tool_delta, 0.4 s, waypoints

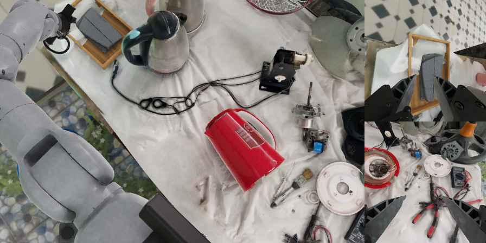R 350 1013 -84, 29 80 52, 88 -1 -48, 78. L -373 1073 609, 11 90 42, 62 -40 68, 33. Camera 1174, 0 97 25, 100 0 0

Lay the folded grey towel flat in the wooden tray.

L507504476501500502501
